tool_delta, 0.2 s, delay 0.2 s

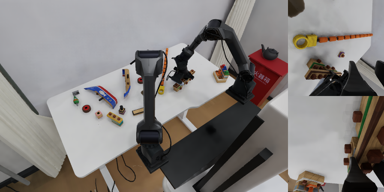R 273 862 882, 31 90 30, -74 2 67, 31. L 79 735 848, 23 75 62, -10 -62 78, 37. Camera 932, 0 77 64, 100 0 0

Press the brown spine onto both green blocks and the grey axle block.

R500506504499497501469 L500500500500500500499
